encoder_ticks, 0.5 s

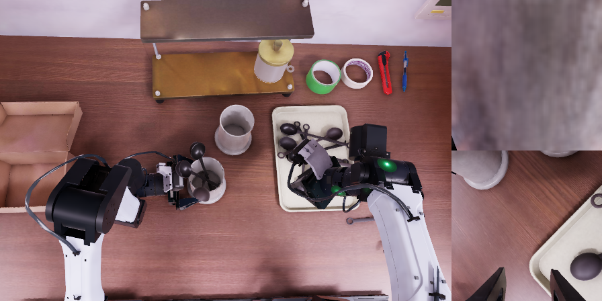R joints -8 88 66 -62 -29 -47, 291 -203 151, 15 48 -87, 68 -69 -26, 34. L joints -13 138 38 89 73 11, 313 16 51, 8 -100 -5, -100 -8 0, 84. Camera 150 2 864, 29 -5 -96, -1 -100 5
1956,3048,2793,1342,1716,1509,34,1900,3615,2482,3056,2879,2169,84

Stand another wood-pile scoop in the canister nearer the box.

1846,3055,2808,1291,1787,1567,33,1900,3615,2482,3056,2879,2169,70
